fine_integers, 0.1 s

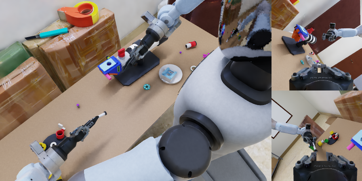R 391 -4 690, -7 95 -29, 67 -17 -73, 27. L 337 218 629, 9 -99 -10, -56 -13 82, 10. Camera -15 357 1415, 36 -37 -86, -72 -70 0
39144,-379,69004,-17465,-7168,-4413,2730,33653,21774,62863,16393,-4330,5284,972

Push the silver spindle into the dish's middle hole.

38564,-21,68609,-17076,-6692,-4483,2764,33899,20141,63441,16049,-3563,5290,0
